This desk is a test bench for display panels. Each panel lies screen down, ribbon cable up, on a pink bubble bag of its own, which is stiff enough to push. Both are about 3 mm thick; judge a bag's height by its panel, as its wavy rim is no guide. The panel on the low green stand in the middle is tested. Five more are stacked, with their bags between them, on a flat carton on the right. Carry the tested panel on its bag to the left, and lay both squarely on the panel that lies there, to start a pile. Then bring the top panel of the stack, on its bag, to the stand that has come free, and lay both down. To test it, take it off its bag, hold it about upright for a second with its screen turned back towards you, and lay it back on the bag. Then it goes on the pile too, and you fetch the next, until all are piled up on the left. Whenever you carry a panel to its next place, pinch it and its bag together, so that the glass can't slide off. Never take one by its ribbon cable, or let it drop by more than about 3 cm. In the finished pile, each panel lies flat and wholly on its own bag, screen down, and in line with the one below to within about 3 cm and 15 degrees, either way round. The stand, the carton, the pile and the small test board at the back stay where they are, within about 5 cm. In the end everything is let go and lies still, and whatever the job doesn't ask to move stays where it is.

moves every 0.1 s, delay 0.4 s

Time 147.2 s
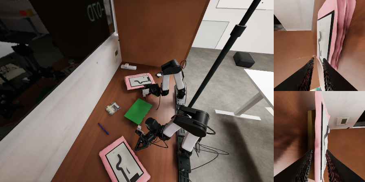C546 R517695449440527575492404527032 L495690299422530445524595519020

hold
hold
R499500503
R498500506
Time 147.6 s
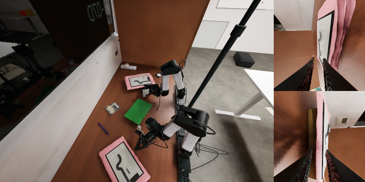C546 R518695449441527576492404527032 L495690299422530445524595519020

R496501514
R494501521
R493501520
R490500513501496498500
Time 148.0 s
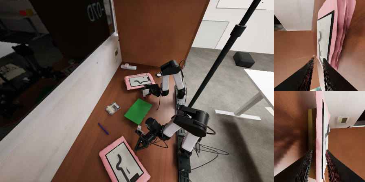C546 R518695449441526576493404528032 L495690299422530445524595519020

R488499505501495499500
R489498502501496499500
R490498501500497500500
R491497502
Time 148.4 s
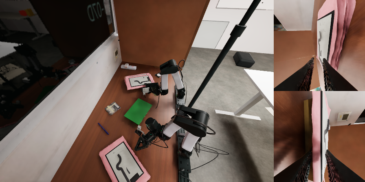C546 R519696455443526578494404528032 L495690299422530445524595519020

R491497501500498500468
R492496502500498500468
R494495501500498500489
R496496500499497500490
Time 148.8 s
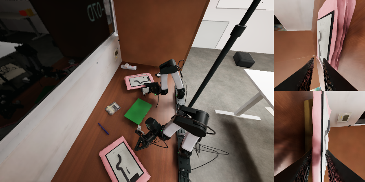C546 R518696455442527577493404528032 L495690299422530445524595519020

R496486500498497500491
R496477501498497500491
R495467502498498502492
R495466503498497502493
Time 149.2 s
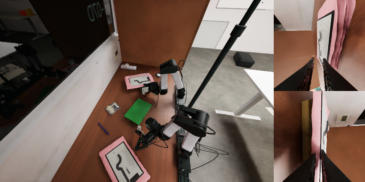C546 R517695456442525578493404526010 L495690299422530445524595519020

R495463502499498503494
R494461502500498504494
R494466501500498505495
R493467501500499506500
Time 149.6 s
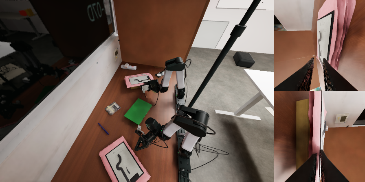C546 R517689457443528577489404527007 L495690299422530445524595519020

R492472501501500506500
R492475502501500507496
R493479502501500507496
R493479502501500507496
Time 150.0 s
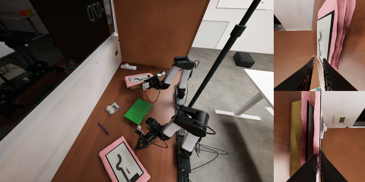C546 R518682457442531575486405528005 L495690299422530445524595519020

R494479503501501507496
R494479503501501507496
R495482503501501506496
R497489502501501504496
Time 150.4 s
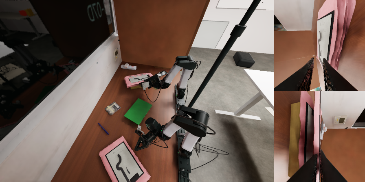C546 R517681457441531575486405528005 L495690299422530445524595519020

R499495501
R500498501
R500498501
R500498501
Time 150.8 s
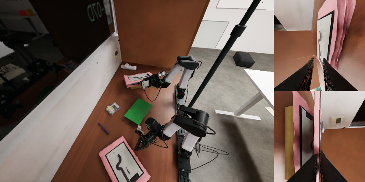C546 R516677457440528575491404528005 L495690299422530445524595519020

hold
hold
hold
hold
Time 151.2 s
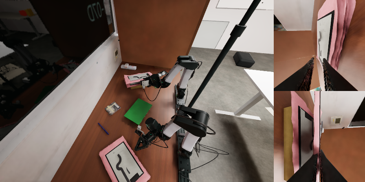C546 R516676457440527575491404528005 L495690299422530445524595519020

hold
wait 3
R498500496500499499496
R497499492500498499496
R491497473499493499496
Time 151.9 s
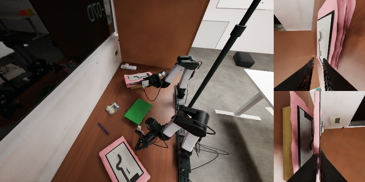C546 R516676457440527576492404527005 L495690299422530445524595519020

R486496453498487498496
R482492428497480499496
R482489415496478501496
R490490408495477502496
R497493407494477501496
R508496409494478500496
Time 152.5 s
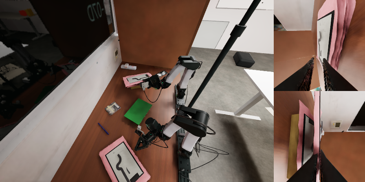C546 R514676451437529572487404526005 L495690299422530445524595519020

R514498410494478500496
R521501415494479501496
R527504420494480500496
R526513439495485499496
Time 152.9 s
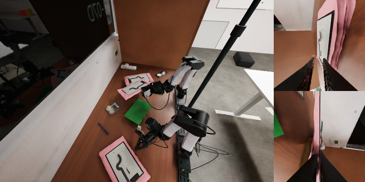C546 R509673416418533546476406523005 L495690299422530445524595519020

R523520456496490499496
R515525478498496499496
R510529492
R508525502502501498497
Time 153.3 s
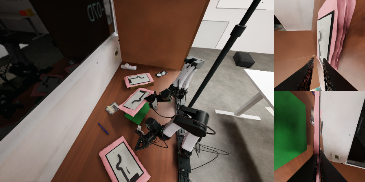C546 R515673386408535520469407519005 L495690299422530445524595519020

R510524506503501496497
R511521507504500496497
R510519505503500496497
R510518505504500496497
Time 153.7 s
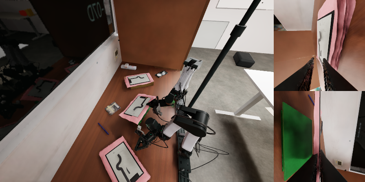C546 R518676376406533511470407522005 L495690299422530445524595519020

R510518505504500496497
R508515505503500496497
R505510503502500498497
R502505502
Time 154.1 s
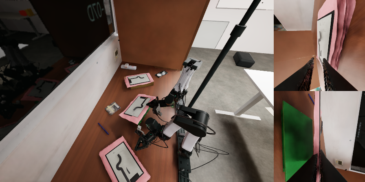C546 R518677377406533512470407523005 L495690299422530445524595519020

R501502500
hold
hold
hold
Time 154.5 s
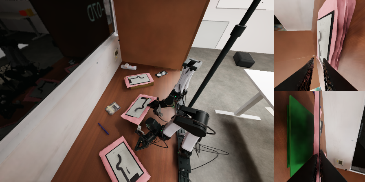C546 R520681378407536513467408520005 L495690299422530445524595519020

hold
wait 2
R499503500
R499506501
R500513502501500499519
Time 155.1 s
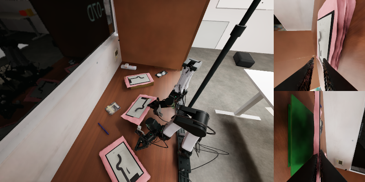C546 R520681378407536513467408520005 L495690299422530445524595519020

R501518503502500498519
R504525501502500498513
R508532499502499497500
R510537499503499496500
R510538499502499496500
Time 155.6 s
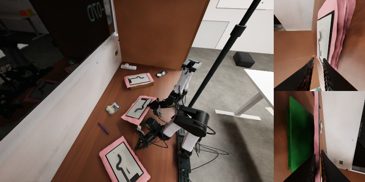C546 R520682377407534512469407522016 L495690299422530445524595519020

R507529500502500497500 L499500500
R506521502502500497500 L499500501500501499500
R509513499 L493498510500504496500
R513511496 L486496520501508493500
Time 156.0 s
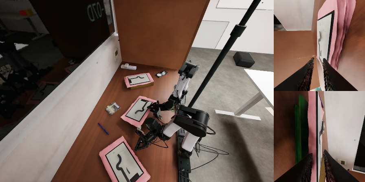C546 R521690376407534512470407521022 L495690299422530445524595519020

R519512491500499497500 L473490544505516488500
R524514489499499495500 L465488564507523483500
R523511489495500492500 L462487581510529479500
R519504487490502490500 L465490590511532476500
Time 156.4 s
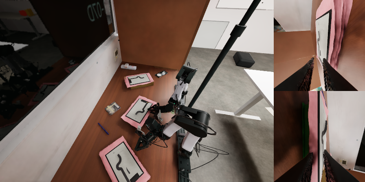C546 R523695375407534513469407521022 L495691299423533445528594517020

R510492487486503494500 L473496595511534473479
R504486485483502497500 L481504597510535471479
R505481495488501498478 L492512596509536469500
R507476502492499497478 L499515595509536469500
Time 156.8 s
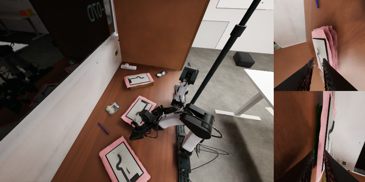C546 R532701374410542514460409513022 L486687317423551463551585511020

R504473511493500495494 L507517594510536469500
R501477522495502492500 L513519593510537469500
R499492540496506486500 L521522590510537469500
R496503554496509482500 L525524587510537468500
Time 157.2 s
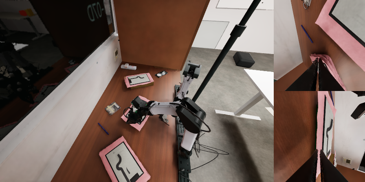C546 R534696373411545514459412523003 L479685346435576492576565496000

R501518554495508481500 L528524577510534471500
R508529548496505480500 L527523568510531474500
R512530529498500482500 L523519547508523480500
R511524513499497486500 L517515533507516486500
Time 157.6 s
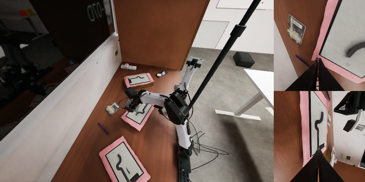C546 R533686384415550518456415529000 L482688372464592514588538471000

R508516502499495491500 L511511518505510491500
R507513501499496492500 L507510511504507494500
R507511500499496494500 L506511507502505496500
R506509500499497494500 L505512505501504496500
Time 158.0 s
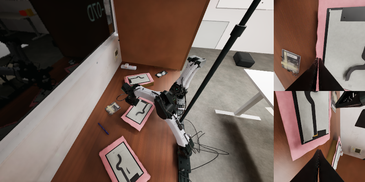C546 R533691399425561526450422538000 L488693391493596526585520450000

R506508500499497495500 L505512504501503496500
R505507500499497495500 L505512504501503496500
R505507500500498495500 L504511503500502497500
R504505500500498497500 L502507502
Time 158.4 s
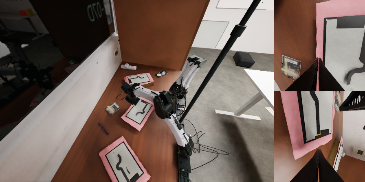C546 R534692400426563525447424538000 L489692393497596529583519447000

R502503500 L501502502
L500499502
L500498501
hold
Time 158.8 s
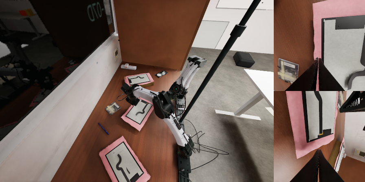C546 R535693400428565523445426537000 L490695394500596529582516445000

hold
hold
R498501500 L499501500
R498502501 L498503500
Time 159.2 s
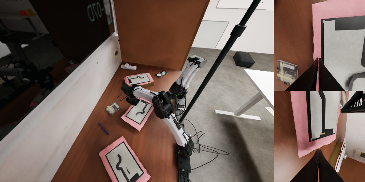C546 R535694400429567522443427536000 L491696394501596529582516445000

R496509503 L496509500500498500500
R495516505502499498500 L494515499
R496520506503498497500 L495517498
R498521506503497496500 L497517495499498498500
R500515503503497496500 L498513494499498498500
R502511502502497496500 L499510494499498498500
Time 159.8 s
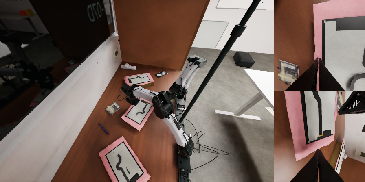C546 R533694400427565521446426539000 L490696395500595530582517445000

R502507500501498497500 L502510493498498498500
R502505500 L503510492498498498500
R502505499 L509510487498498498500
R502504500 L514509483498498498500
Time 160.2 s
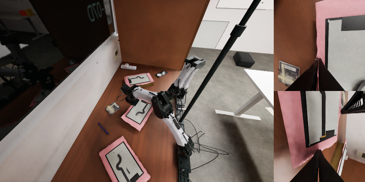C546 R532698401427565521445426537000 L489698396499595531582519445000

R501504500 L520504479498498498500
R501503500 L525504475496498497500
R501502500 L527505475496498496500
L527504477496498496500
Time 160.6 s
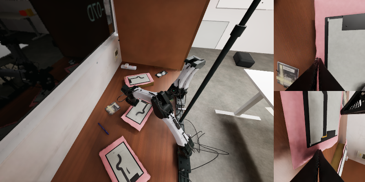C546 R532699401428566521443426537000 L489699396499595532581520445000

L523504481496498496500
L519504484496498497500
L514504487497498497500
L513504488496498497500
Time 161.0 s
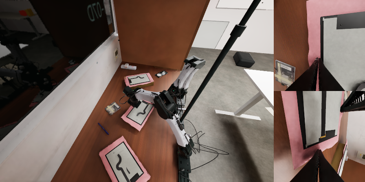C546 R532699401428566521443426536000 L493699392498594533581521446000

L512503489496498497500
L511503489496498497500
L511503489496498497500
L511503489497498497500
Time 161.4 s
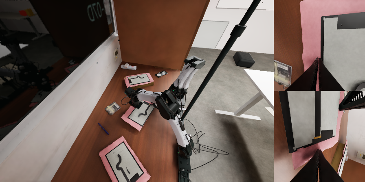C546 R532699401428566521443426536000 L496699390498594533581521446000

L510503491497498498500
L507503493497499498500
L503503496
L502503497
L501502498
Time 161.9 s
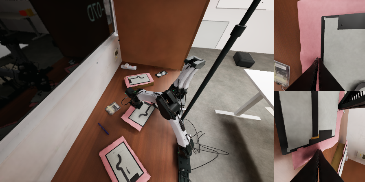C546 R532700401428566521443426536000 L498699389499595532582519446000

L501502498
L501502498
R500496500 L496502501
R499493500 L491502504
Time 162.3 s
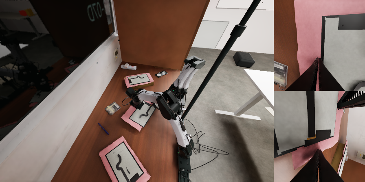C546 R532700401428566521443426536000 L499699388500595531583518447000

R500484501 L484502510
R501477503 L474502518
R501476511498501505500 L470499521503500504500
R498476516497502508500 L469496521505500505500
R495479534501505509500 L475485515505500506500
R495484548505508508500 L482475509506500507500
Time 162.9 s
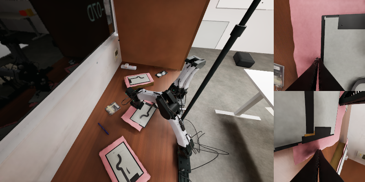C546 R534699403431569523439428534000 L500699387504596526583512446000

R484481557509511511500 L493465501509499513500
R475478560511513513500 L503456494512498520500
R474481565513514511540 L515450485514498526500
R479487567515515508540 L521449483516497530500
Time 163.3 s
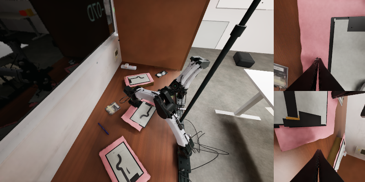C546 R534694412430566527445426538000 L496699390504597526584511446000

R484489569515515508522 L525461478515496530500
R487489571514515509500 L526473473514495530500
R493491569513514508500 L525484471513494529500
R496492565512513507500 L525489471512493529500
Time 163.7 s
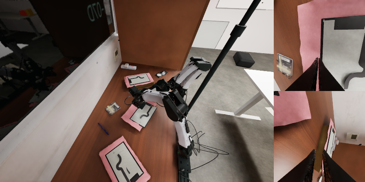C546 R526687434428551547467415541028 L502692385487593535580530448000

R495490547510509506500 L524496472513493529534
R494488532508505506500 L524501471513492530534
R494487515505501505500 L521507470511491528519
R493487507503500504500 L519511470510490526500
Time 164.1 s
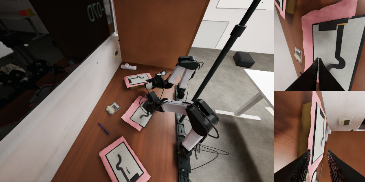C546 R523686459436536568484407534039 L516687376461578548567561456000

R492485503503499505500 L508506477507490519500
R492485503503500505500 L501507482502491513500
R493486503502500505500 L493497492502492509500
R493485503502500506500 L492492500503494506500
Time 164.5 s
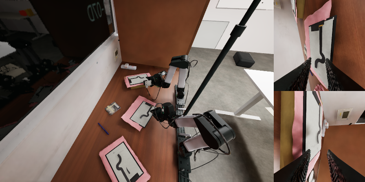C546 R524687469441531574488405530039 L529691367440554560545584469033

R494487502502500505500 L491489503504496505500
R497490501502500504500 L492488506505497504500
R498493501 L493489506504498503500
R499496500 L494489506504498503500
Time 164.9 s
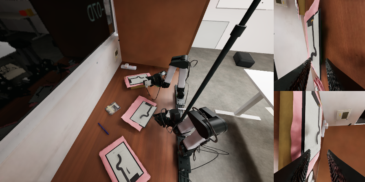C546 R523686469440530574488405529039 L533695361432546557536589472033

R500497500 L494490506503498503500
R500498500 L495492506503499502500
R500498500 L496493506
L497494506
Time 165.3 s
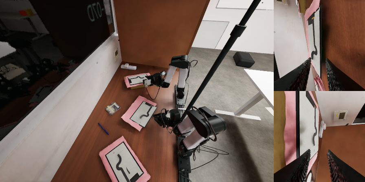C546 R522684470439527575491404528039 L532695360430544556535590473033

L499496505
L500498503
hold
hold
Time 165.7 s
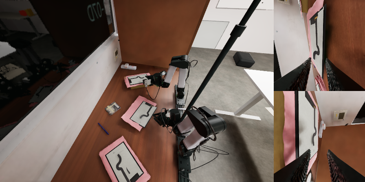C546 R522684470439527575492404527039 L531693361429542556534591475033

hold
L500503501
L500507500
L499517498499499500500
L499525496498498499500
L498526495496498499500
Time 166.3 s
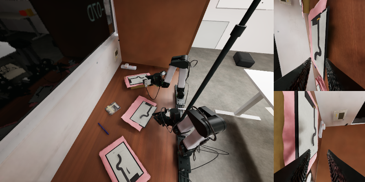C546 R522684470439526575492404527039 L531692362428541557533591477033

L496518495496498499500
L492508500
L488503503
L490502504
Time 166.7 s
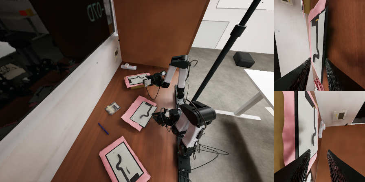C546 R522684470439526575492404527039 L530697363428539557533592479033

L495503502
L499503501
L500503499
L500503499
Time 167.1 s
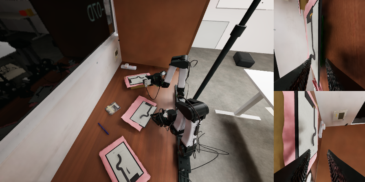C546 R522684470439526575492404527039 L527699364426540554533592478033

L501503498
L501502499499501499466
L501502498499501499466
L500499498499501499490
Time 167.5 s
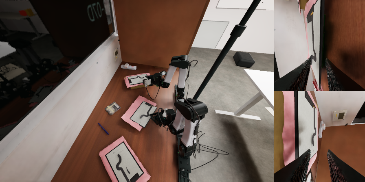C546 R522684470439526575492404527039 L526699364426540555533592478033

L501497498499501499493
L500488499500500499493
L499479500500500500493
L497469502
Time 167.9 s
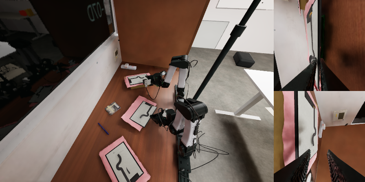C546 R522684470439526575492404527039 L526699365427540555533592478007

L494463504
L493459506502500501493
L493457507502500500494
L493453507499500495495
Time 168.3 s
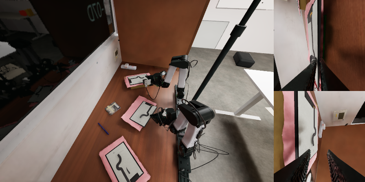C546 R522684470439526575492404527039 L526696364428543554535590475007

L494450507497501491496
L493450509496500486496
L492453512495500483497
L491459514495500481497
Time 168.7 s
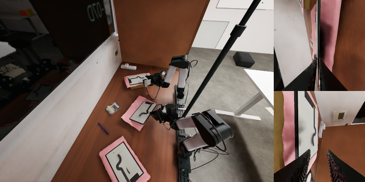C546 R522684470439526575492404527039 L524686364429547552538588472004

L489461518496500480497
L487464521496499480497
L486465522496499480497
L484468522496499481497
